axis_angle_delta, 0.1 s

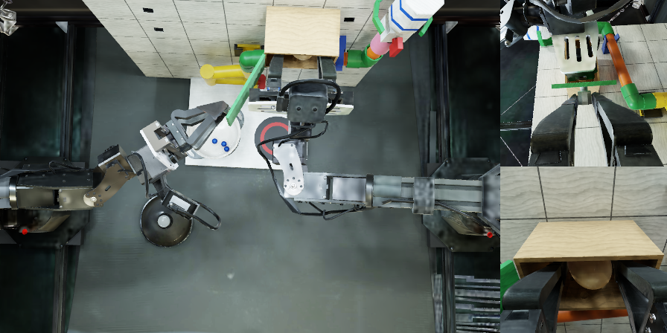R 241 -69 345, 100 -4 -1, -4 -100 1, 41. L 138 51 345, 51 -86 0, 0 0 -100, 14. Camera -2 0 949, 9 1 -100, 1 -100 -1

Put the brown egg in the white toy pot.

right position: -2.0 0.1 0.4; rotation: 0.55 0.03 0.83 0.7; gripper: 0.0
left position: 0.5 0.2 0.0; rotation: -0.52 0.41 0.75 1.1; gripper: 0.7
